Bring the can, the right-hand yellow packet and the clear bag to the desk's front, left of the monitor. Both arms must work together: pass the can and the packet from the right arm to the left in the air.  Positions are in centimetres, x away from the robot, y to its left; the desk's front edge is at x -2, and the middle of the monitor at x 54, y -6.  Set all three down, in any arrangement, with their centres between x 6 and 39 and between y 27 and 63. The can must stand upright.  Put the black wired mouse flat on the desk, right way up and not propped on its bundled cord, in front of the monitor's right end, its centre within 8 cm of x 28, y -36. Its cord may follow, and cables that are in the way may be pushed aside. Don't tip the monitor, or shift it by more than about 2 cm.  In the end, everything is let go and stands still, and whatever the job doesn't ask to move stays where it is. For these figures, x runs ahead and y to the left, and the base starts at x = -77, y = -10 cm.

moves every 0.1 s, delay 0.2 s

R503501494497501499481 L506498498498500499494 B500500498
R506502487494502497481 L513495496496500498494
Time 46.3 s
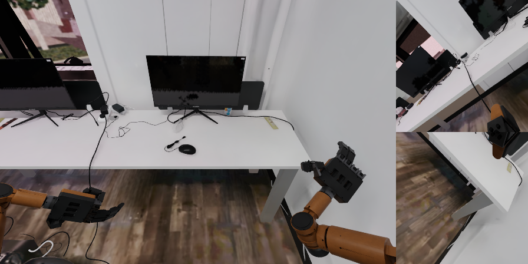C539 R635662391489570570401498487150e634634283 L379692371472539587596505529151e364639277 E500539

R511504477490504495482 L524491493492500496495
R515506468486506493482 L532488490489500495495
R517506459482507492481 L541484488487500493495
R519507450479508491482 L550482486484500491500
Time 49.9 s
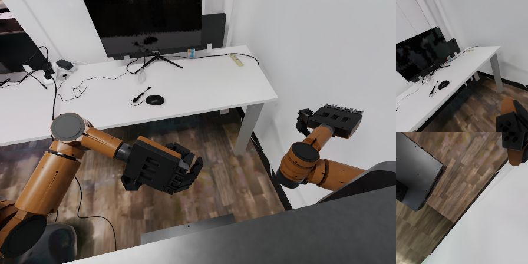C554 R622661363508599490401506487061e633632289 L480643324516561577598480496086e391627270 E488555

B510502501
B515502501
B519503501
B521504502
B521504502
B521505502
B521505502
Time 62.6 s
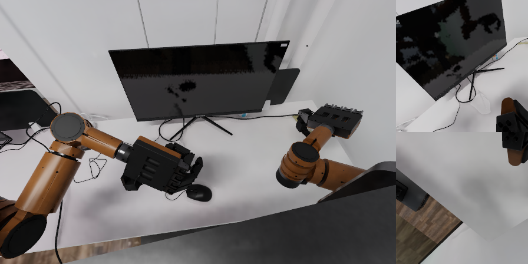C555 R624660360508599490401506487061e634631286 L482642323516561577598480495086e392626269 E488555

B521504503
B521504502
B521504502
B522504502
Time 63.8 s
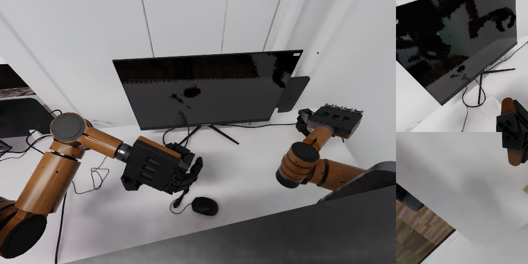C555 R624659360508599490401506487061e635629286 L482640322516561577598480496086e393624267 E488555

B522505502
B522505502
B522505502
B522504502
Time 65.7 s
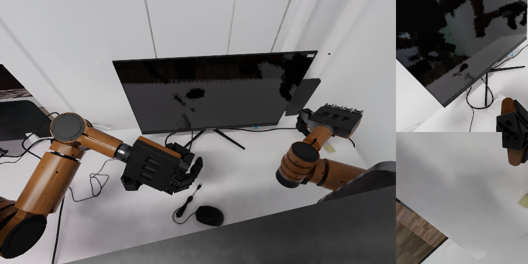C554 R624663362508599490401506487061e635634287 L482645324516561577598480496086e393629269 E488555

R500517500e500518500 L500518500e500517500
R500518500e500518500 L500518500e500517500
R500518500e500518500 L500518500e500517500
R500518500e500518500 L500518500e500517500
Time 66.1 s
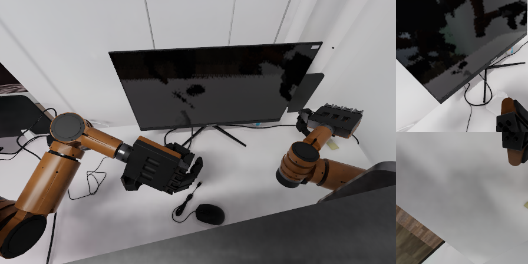C555 R626665360508599490401506488061e636636286 L483647324517561577598480495086e394631270 E488555

R500518500e500518500 L500517500e500517500
R500518500e500518500 L500517500e500517500
R500517500e500518500 L500518500e500517500
R500517500e500518500 L500518500e500518500
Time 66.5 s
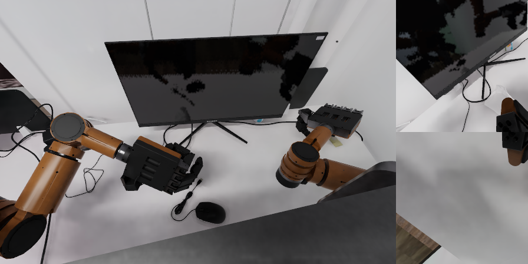C555 R629665359508599490401506487061e639636285 L487647322516561577598480495086e397631268 E488555

R500518500e500518500 L500517500e500517500
R500512500e500512500 L500511500e500511500
R500505500e500506500 L500506500e500505500
R500502500e499504500 L500503500e500503500
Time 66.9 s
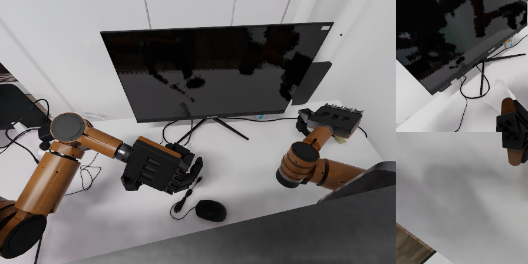C555 R625665358508599490401506487061e635635283 L483646319516561577598480496086e393630264 E488555

R500503500e499505500 L500503500e501504501
R500503500e500506501 L500503500e501505501
R500504500e500504501 L500503500e500504501
R500502500e500503500 L500502500e500503501
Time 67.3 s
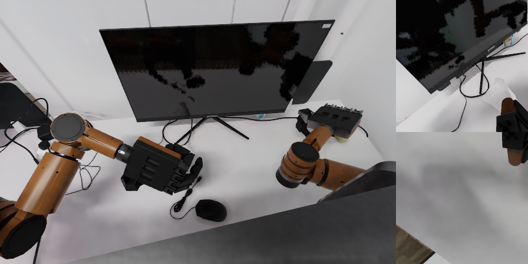C555 R625664358508599490401506487061e635634283 L483646319516561577598480496086e393630264 E488555

R500502500e499504500 L500502500e501504501
R500503500e499505500 L500502500e501504501
R500503500e500506501 L500503500e501505501
R500504500e500505501 L500504500e500504501
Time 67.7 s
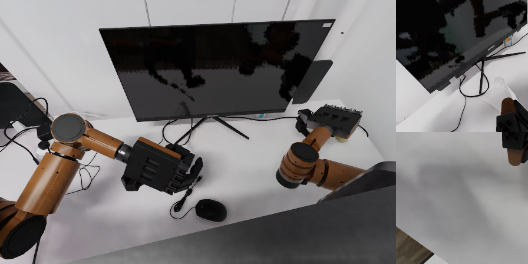C554 R622654360508599490401506487061e633624285 L480636321516562577598480496086e391619267 E488555

R500502500e500504500 L500502500e500503501
R500502500e499505500 L500502500e501504501
R500503500e499506500 L500503500e501505501
R500504500e500504500 L500503500e500504501
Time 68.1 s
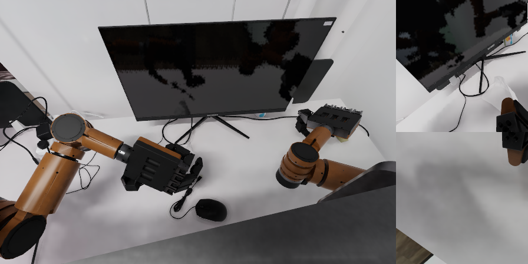C554 R622654360508599490401507487061e633624285 L480636321516561577598480496086e391619267 E488555

R500503500e500503501 L500502500e500503501
Re500503501 Le501503501
Re499503500 Le501503501
Re499504500 Le501503501
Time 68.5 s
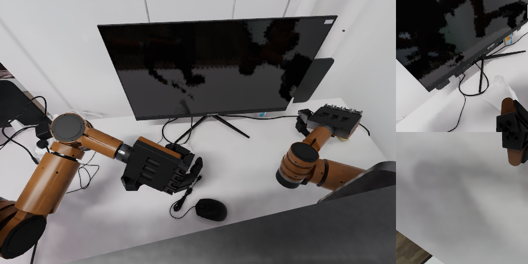C555 R625659359508599490401506487061e636629285 L483641321516561577598480496086e393624266 E488555

Re500503501 Le501503501
Re500503501 Le501503501
hold
hold
hold
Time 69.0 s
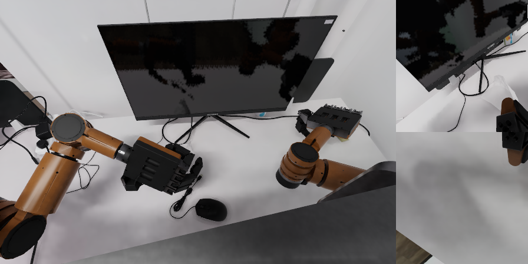C555 R625659359508599490401506487061e636629285 L483641321516561577598480496086e394624267 E488555

hold
R505500503499500500500 L502504503499500502500
R510500505498500499500 L505507505498500503500
R519500510497500498500 L509510510497501505500
R525500514497499498500 L511514514496501507500e501485529
R534500518496499497505 L512516518496501508500e502480534
R542500522494499495505 L512521522496502509500
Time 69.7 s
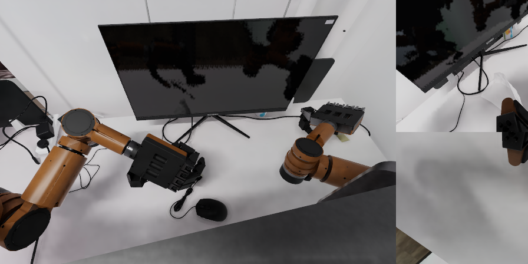C555 R632659364510598486401508485061e641627287 L486646325511566574599487497086e397619273 E488555

R544499524494499495500 L511521523496501507500
R543499523494500496500 L509521522497500505500
R536500519495500496500 L505519520
R530500516496499497500 L503519519e502482518
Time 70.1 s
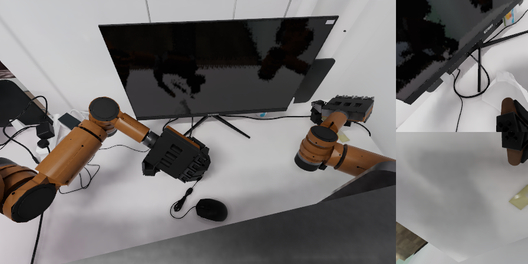C555 R651659373516596476402513483066e651624291 L491655334505571570600498495086e401610284 E488555

R521499511497500498500 L501516516e500484517
R514499507 L499512513
R507500504 L500509509
R502500501 L501506506
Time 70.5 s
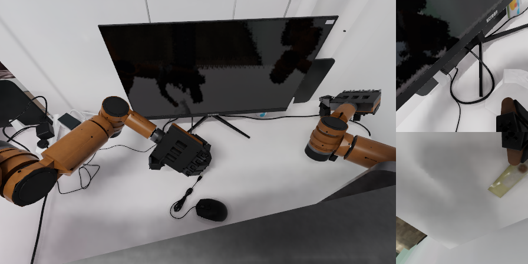C555 R660659378519594472403515482066e657621294 L492662341505571570600498495086e403604290 E488555

L501503503500500500481
L501500501500500500481
L501500500500500500482
L501500500500500500482
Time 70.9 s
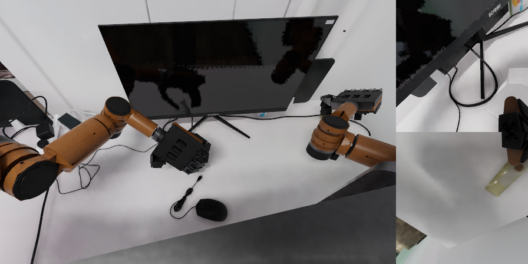C555 R661659378520594472403515482066e658621294 L492664343505571570600498495066e404601292 E488555

L502500500500500500481e497495505
L503500500500500500481e498494505
L501501501500500501484
L502500500500500500484
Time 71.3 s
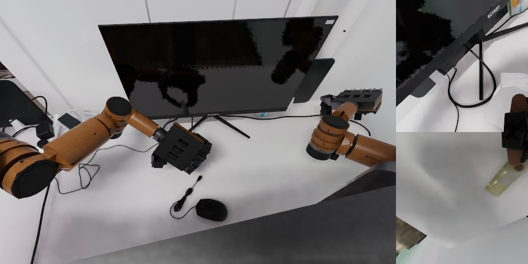C555 R661659378520594472403515482066e658621294 L493664343505571570600498495029e403600293 E488555

L502500500
L502501500
hold
hold
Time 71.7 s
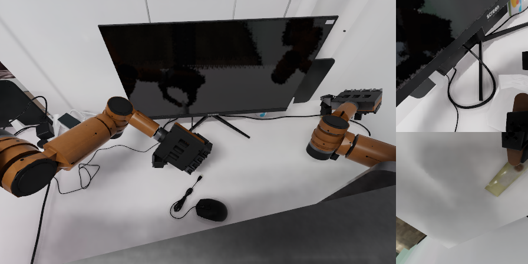C555 R661659378520594472403515482066e658621294 L493664343505571570600498495014e404599293 E488555

L501496500
L501491500
L500488500
L500487500e494497505
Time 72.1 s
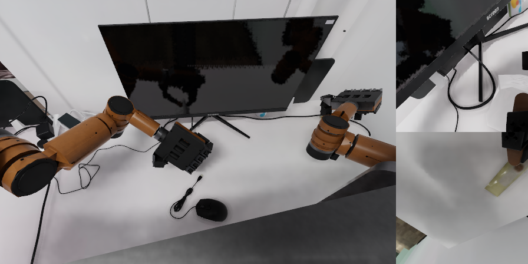C555 R661659378520594472403515482066e658621294 L494662343505571570600498495014e403599294 E488555

L500489500e494496505
L499490501
L500495501
hold
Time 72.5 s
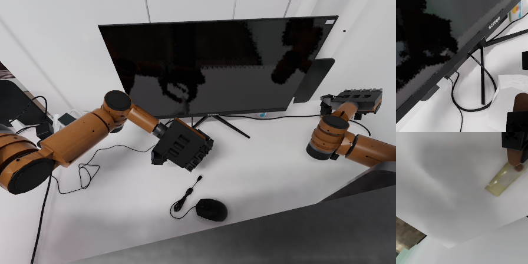C555 R661659378520594472403515482066e658621294 L494656343505571570600498495014e402599295 E488555

hold
hold
R500505500499501499496 L494500498
R500509500499503499500 L488500496
R500513500500504500500 L479501492500501500500
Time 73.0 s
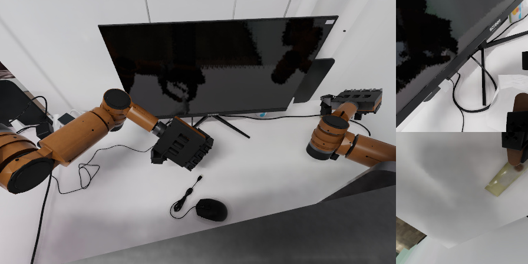C555 R661660378520594471403516483062e657621295 L493656343505571570600498495014e399600294 E488555

R500516500500505501500 L471501488
R500517500500504500500 L460502484500502501500
R500518500500503500500 L453503482
R500514500 L450502481500502500500
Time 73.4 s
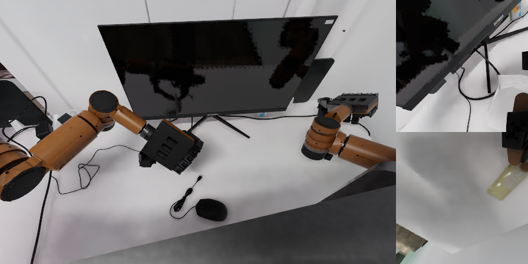C555 R661666379518594470402515489061e653623296 L480655337506572570600498493014e388608291 E488555

R499509500 L448502480
R500506500 L448502480500502500500
R500503500 L448502480
R500503500500500500490 L449502480500502501500
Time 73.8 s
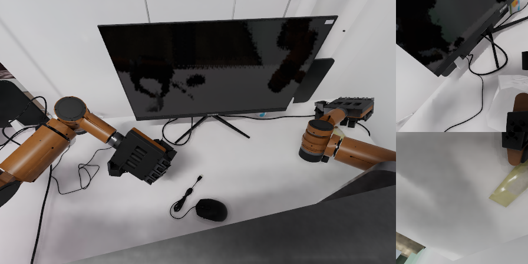C555 R661671379517594470402515491061e652624297 L459655329509571569599498490014e368615285 E488555

R500503499500500500489 L450503480
R499502499500500500489 L459505485500501500500e471507479
R499501500500500500491 L466507487e478506481
R500500500500500500489 L477510491
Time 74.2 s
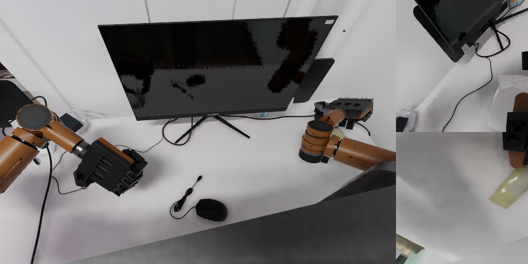C555 R661671379517594470402515491040e651624297 L437656320510571569599498487014e351618277 E488555

R500500500500500500490 L484513494500501500500
R500501495 L492512497
R500501489 L497511499
R500500480500499500500 L500508499
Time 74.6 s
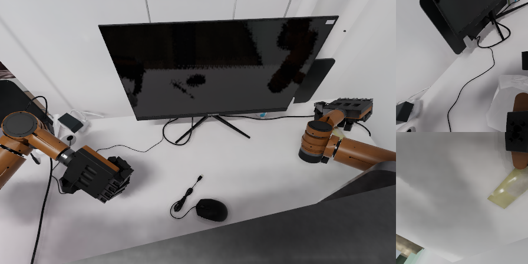C555 R661671378517594470402515491030e652624295 L431661318511571569599498486014e347619272 E488555

R499500473500498500500 L500506499
R499501463500498500500 L500503500
R500501456500497500500
R500501453499497500500
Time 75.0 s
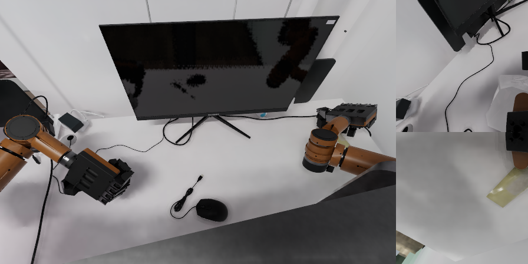C555 R660671366518594471402515489029e655622286 L431663318511571569599498486014e347620271 E488555

R500501451499498500500
R500501451499498500500
R500501451499497499500
R500501451500497499500
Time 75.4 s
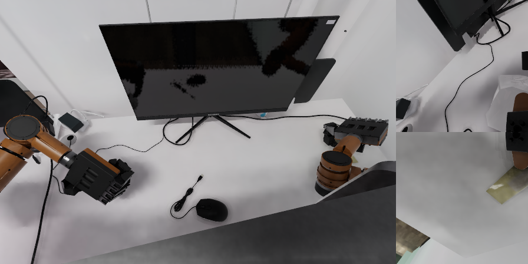C555 R660671343519594472402515484029e660615268 L431663318511571569599498486014e347620271 E488555

R499501451499497500500
R499501450
R499501452499498500500
R498501452499497500500
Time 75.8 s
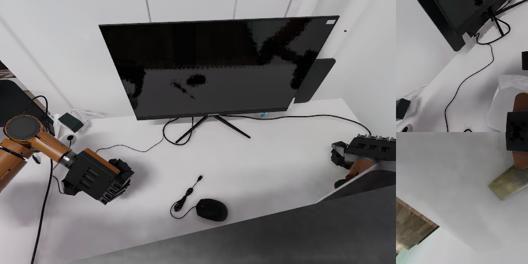C555 R659671325520594473403515481029e662607255 L431663318511571569599498486014e347620271 E488555

R498500452499497499500
R498500451500497499500
R498501451
R498500452498498500500
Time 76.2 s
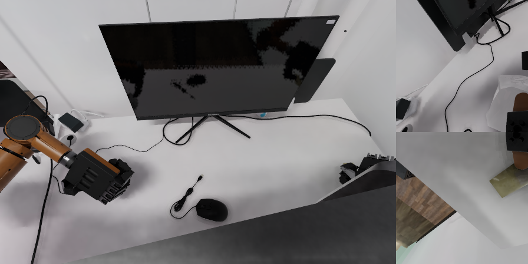C555 R658671305521594474404515477029e663597244 L431663318511571569599498486014e347620271 E488555

R498500453499497500500e498481485
R499500461
R498500469499498499500
R499500478
